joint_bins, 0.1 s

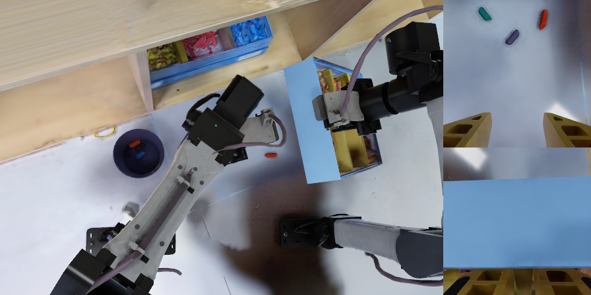R joints 0 91 90 -92 -20 -100, 258 -170 218, -6 35 -93, 98 18 1, 12. L joints -37 83 62 -53 16 39, 221 12 134, 5 -38 -92, -98 -22 3, 40. Camera 129 157 794, 11 -18 -98, -2 -98 18

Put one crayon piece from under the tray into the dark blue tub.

128 128 128 128 127 128 21 127 130 130 129 128 127 109
